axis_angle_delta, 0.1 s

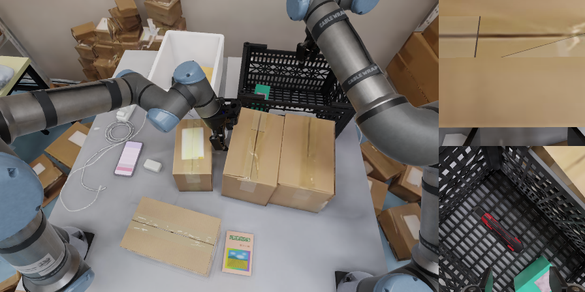R 710 -260 300, -11 -3 -99, -72 69 6, 61. L 419 -13 177, -3 -38 -93, -100 6 0, 88. Camera -42 -47 902, 51 7 -86, 14 -99 0

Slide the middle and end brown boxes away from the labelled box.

right position: 0.0 0.0 0.0; rotation: 0.46 -0.88 0.09 0.1; gripper: 6.1
left position: -0.1 -2.2 0.0; rotation: 0.59 0.12 -0.80 0.1
